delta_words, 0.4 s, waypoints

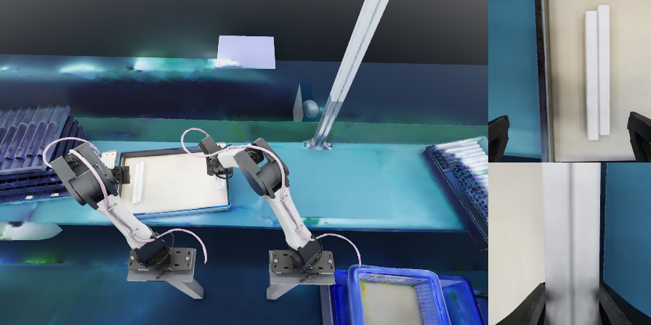R -88 1018 569, -9 92 37, 99 5 12, 35. L -489 986 506, -3 92 38, 99 -1 11, 89. Camera 1141, 1 86 51, 100 -2 0

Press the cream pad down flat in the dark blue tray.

R left 53 down 27 away 5 tipnear 1 cw 1 tipright 3 close 13 L open 1
